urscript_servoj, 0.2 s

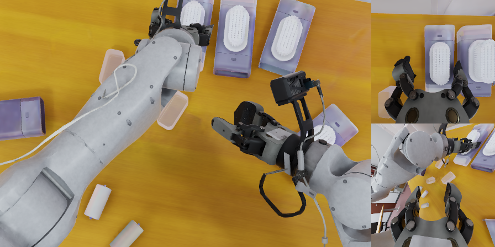R joints -66 -57 61 -104 -10 -3 47, 431 -17 190, 36 86 -36, 54 -50 -68, 61. L joints 35 -92 -49 -40 55 30 -37, 647 105 37, 65 5 -76, 7 -100 0, 100. Camera 215 5 996, 23 5 -97, 22 -98 0
servoj([-1.1546, -0.9914, 1.0643, -1.8201, -0.1719, -0.0473, 0.8194]) # right
rq_move(126) # right
servoj([0.6142, -1.6109, -0.8509, -0.7004, 0.9605, 0.5242, -0.6444]) # left
rq_move(44) # left

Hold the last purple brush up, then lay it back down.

rq_move(128) # right
servoj([0.6292, -1.5859, -0.8525, -0.7262, 0.9610, 0.5221, -0.6521]) # left
rq_move(43) # left
